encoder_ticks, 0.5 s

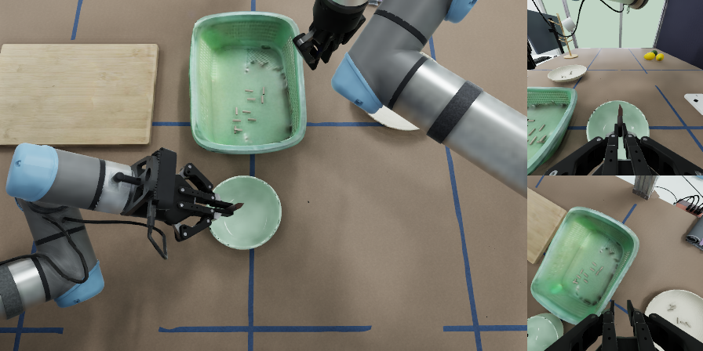R joints 49 -37 66 -80 125 21, 657 -129 141, 1 10 -99, 54 -84 -8, 26. L joints -30 -123 -68 -181 -118 -5, 393 38 79, -2 -82 -58, -100 2 0, 11. Camera 189 -18 796, 35 -1 -94, -1 -100 1
2609,1626,2802,1139,3465,2291,26,1710,650,1271,-14,701,1996,11

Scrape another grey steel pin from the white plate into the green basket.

2648,1513,2839,1124,3442,2975,26,1710,650,1271,-14,701,1996,0
